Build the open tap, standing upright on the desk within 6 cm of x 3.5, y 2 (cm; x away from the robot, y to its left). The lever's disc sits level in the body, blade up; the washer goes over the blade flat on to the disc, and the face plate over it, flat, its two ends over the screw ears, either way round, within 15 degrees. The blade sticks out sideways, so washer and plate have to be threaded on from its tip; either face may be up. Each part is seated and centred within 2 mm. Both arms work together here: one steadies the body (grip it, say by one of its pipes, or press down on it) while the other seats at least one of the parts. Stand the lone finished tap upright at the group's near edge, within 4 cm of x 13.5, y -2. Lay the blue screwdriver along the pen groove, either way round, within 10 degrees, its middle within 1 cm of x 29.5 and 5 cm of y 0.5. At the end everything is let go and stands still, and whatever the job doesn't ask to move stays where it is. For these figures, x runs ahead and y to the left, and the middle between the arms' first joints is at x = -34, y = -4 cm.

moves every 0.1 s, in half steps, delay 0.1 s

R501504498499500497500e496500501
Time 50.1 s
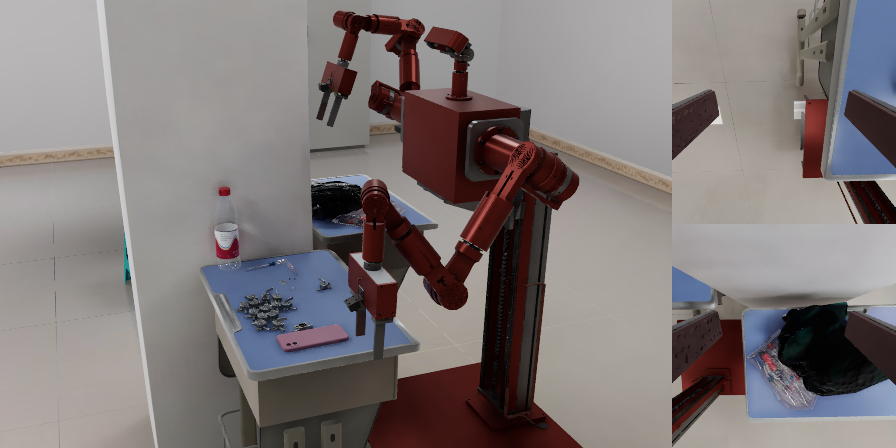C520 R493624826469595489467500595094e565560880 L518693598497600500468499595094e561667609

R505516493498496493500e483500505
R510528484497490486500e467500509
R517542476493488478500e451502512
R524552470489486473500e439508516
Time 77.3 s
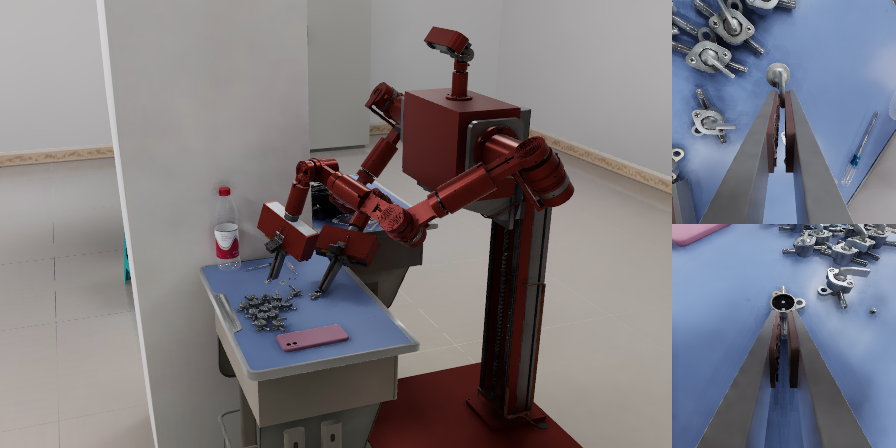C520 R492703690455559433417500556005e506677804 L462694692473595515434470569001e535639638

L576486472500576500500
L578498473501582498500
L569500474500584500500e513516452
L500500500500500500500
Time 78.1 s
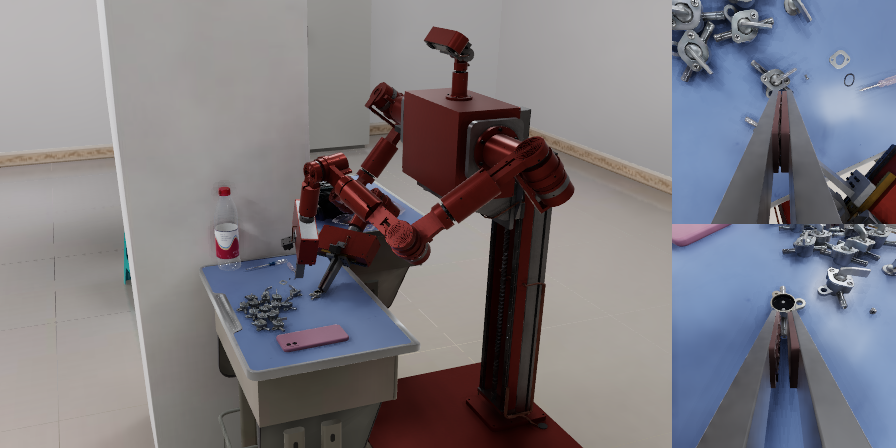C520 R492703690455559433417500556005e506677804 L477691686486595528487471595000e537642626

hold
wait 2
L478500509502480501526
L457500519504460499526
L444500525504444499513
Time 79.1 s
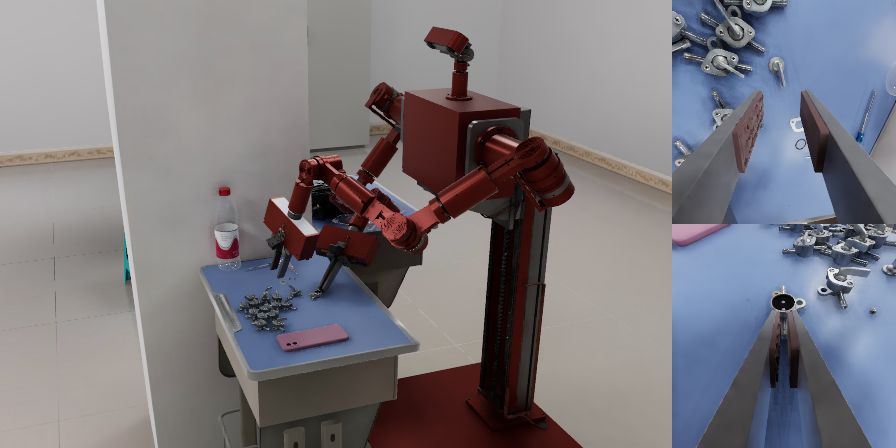C520 R492703690455559433417500556005e506677804 L461693692470593519436465569026e536642638

L481514510501474503500
L492516505502488501500
L497518501
L500512500
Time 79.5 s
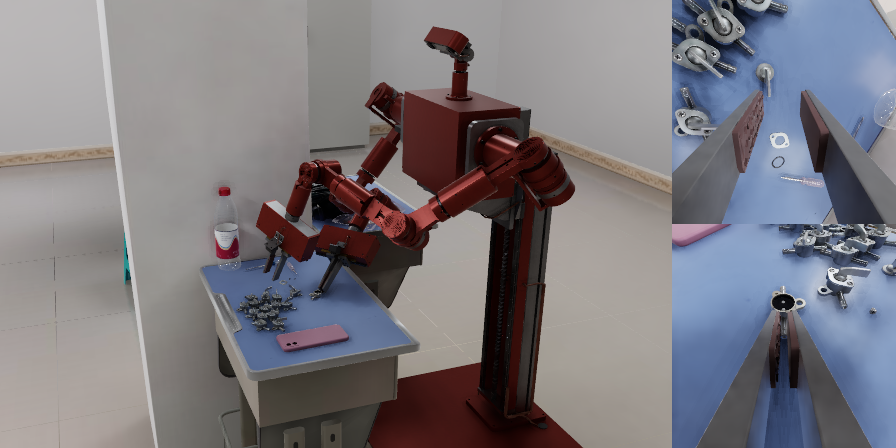C520 R492703690455559433417500556005e506677804 L459696694467593517429464561026e536642642

hold
hold
hold
L499506502498500493486
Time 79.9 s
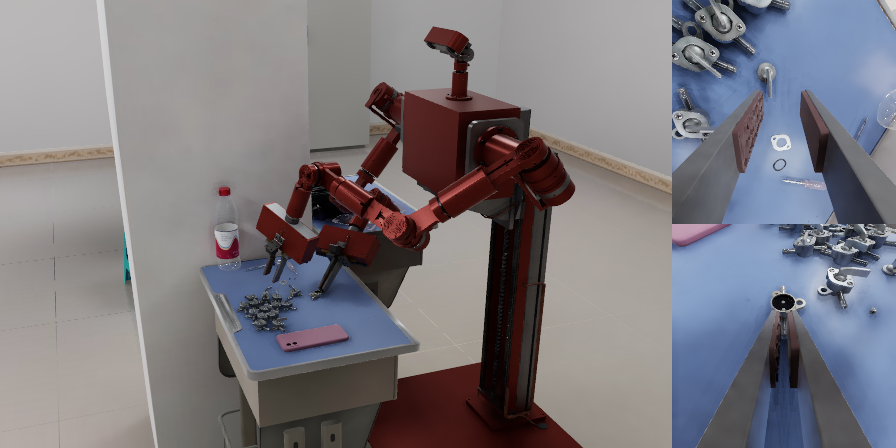C520 R492703690455559433417500556005e506677804 L459696694467593517429464561026e536641642

L499514502498500489486
L497512501498500493494
L498514499
L499520497
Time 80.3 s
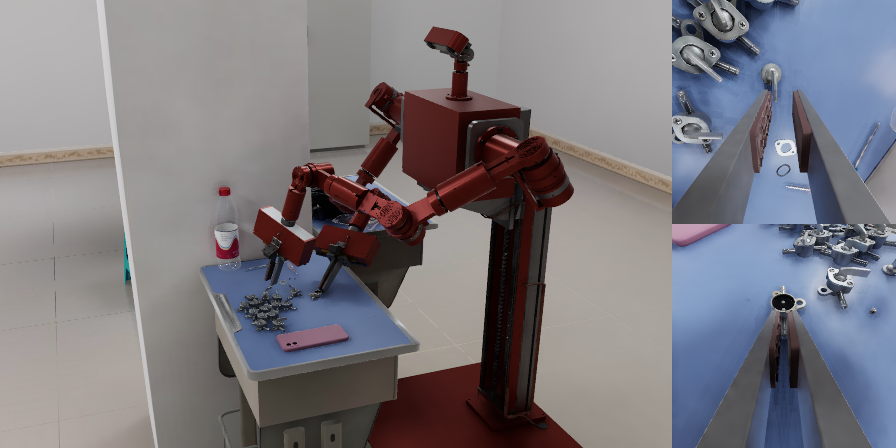C520 R492703690455559433417500556005e506677804 L459700694472595515427469561014e534637642

L499522496
L499518496
L501518498
L500510500
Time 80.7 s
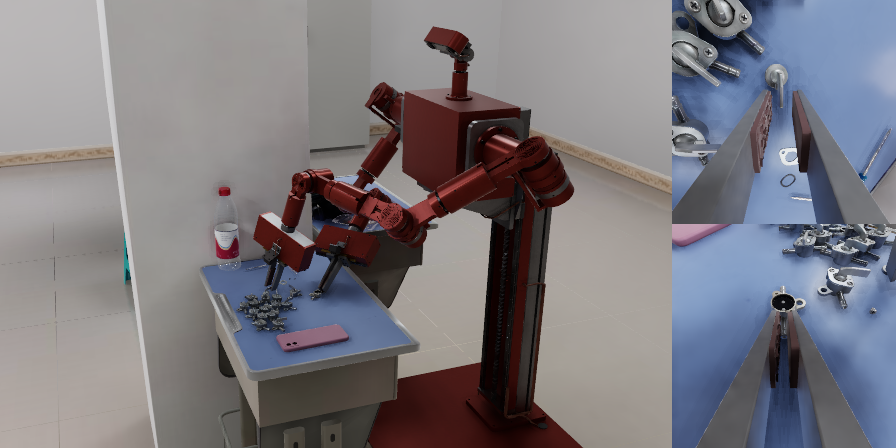C520 R492703690455559433417500556005e506677804 L459704694473595515427469561014e534638642

hold
hold
hold
L500500500501500498495
L500500500501500498495
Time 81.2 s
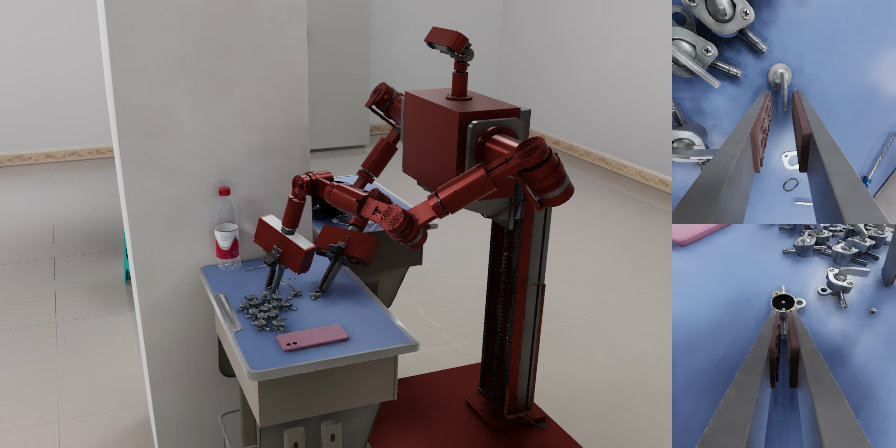C520 R492703690455559433417500556005e506677804 L459705693473595515427470561011e534639642

L500500500500500500495
L500500500500500500495
L501500498500500500495
hold
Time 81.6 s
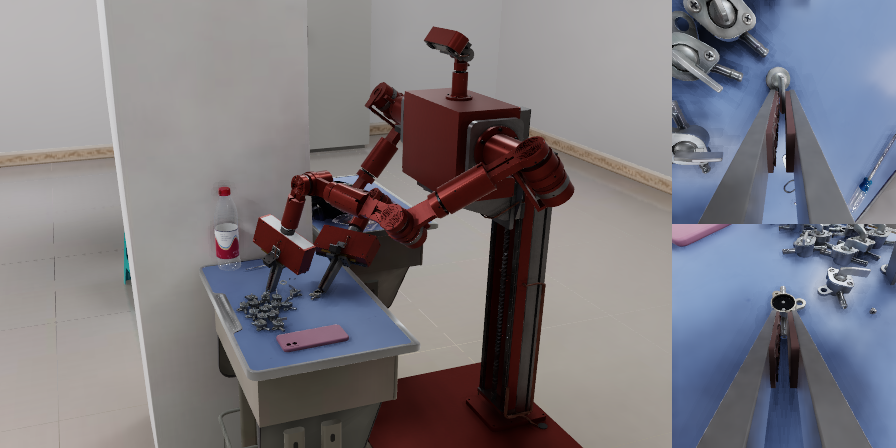C520 R492703690455559433417500556005e506677804 L459704693473595515427469561003e534639642

hold
hold
hold
L500500500500500500507
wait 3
L500496500
L500492500
L500490500
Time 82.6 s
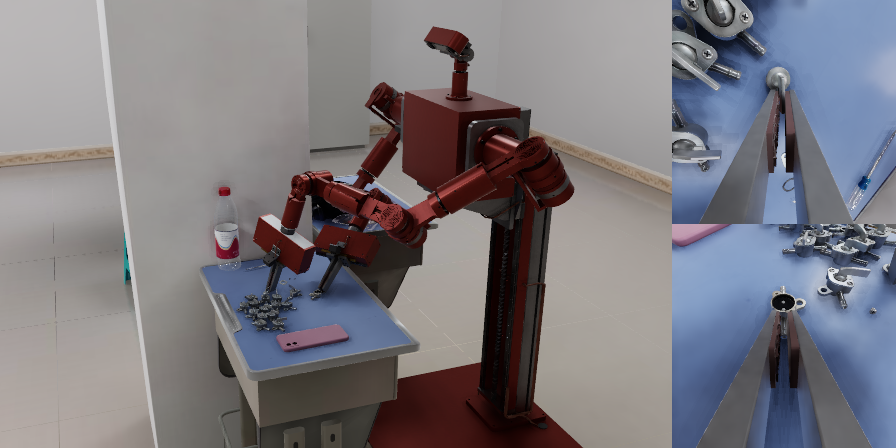C520 R492703690455559433417500556005e506677804 L459704693473595515427469561003e534638642

L500488500
L500494500
hold
hold
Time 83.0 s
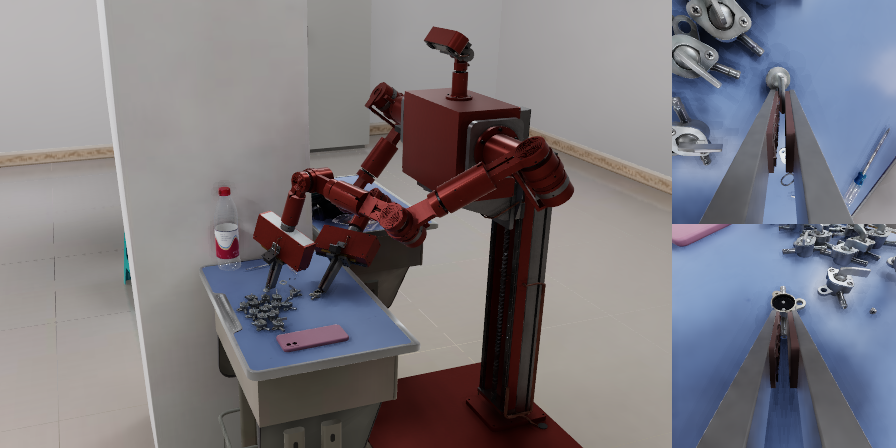C520 R492703690455559433417500556005e506677804 L459702693473595515427469561003e534637642

hold
L500476500
L500452500
L517454493500518500500
L536468488500538500500
L557482478500558500500
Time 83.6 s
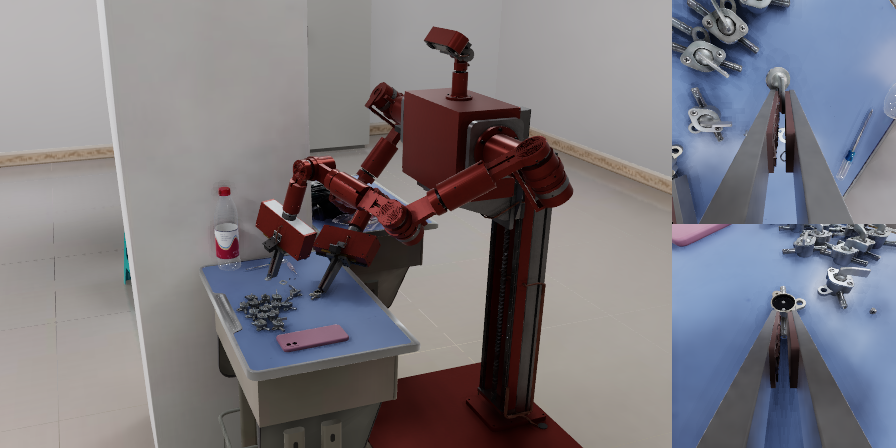C520 R492703690455559433417500556005e506677804 L462694692475595519437469571003e534637637

L572492473500572500500e517534442
L570496476500576500500e516528455
L563500478501576498500
L549502482501576498500
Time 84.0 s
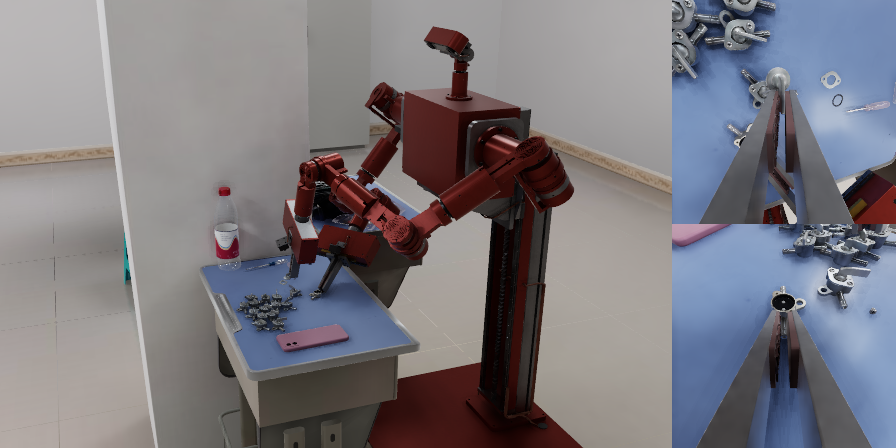C520 R492703690455559433417500556005e506677804 L477693688490595529486469594003e535639627

L537502486500576500500
L532502488500576500500
L529502489500576500500e489480524
L529504491500574500500e490480535
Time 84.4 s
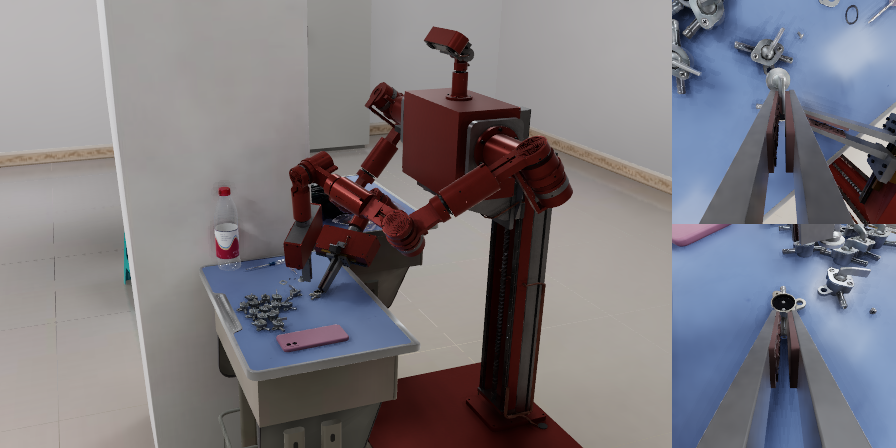C520 R492703690455559433417500556005e506677804 L485693685508595530541470586003e534635627

L531504492501576498500
L524504494501568498500
L517504495500558500500
L514512497500536500500
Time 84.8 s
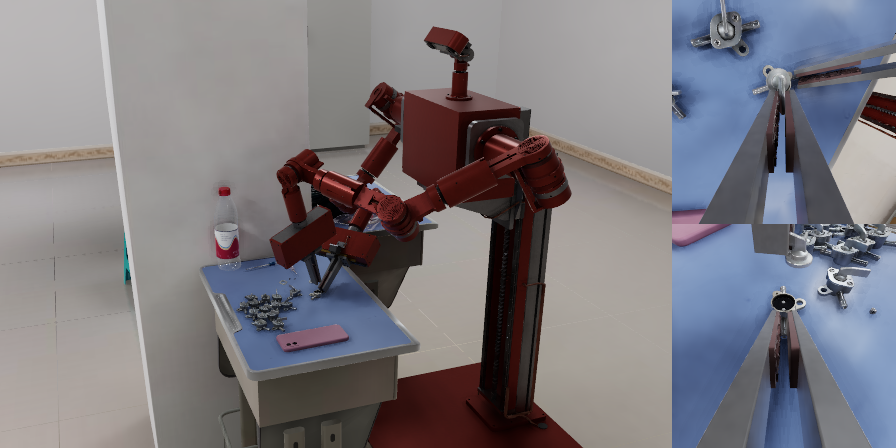C520 R492703690455559433417500556005e506677804 L490695683522595523578469554003e532630633

L512520496500518500500
L505524498500508500500e505524508
L502526501e507524511
L502516501
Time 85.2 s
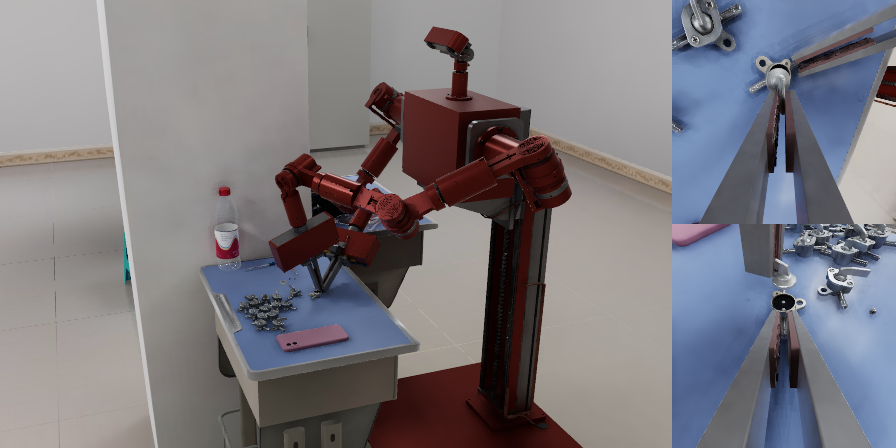C520 R492703690455559433417500556005e506677804 L491699683524595520582469548003e532631636

L502504501
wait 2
L499502502
L499504504
L499506504
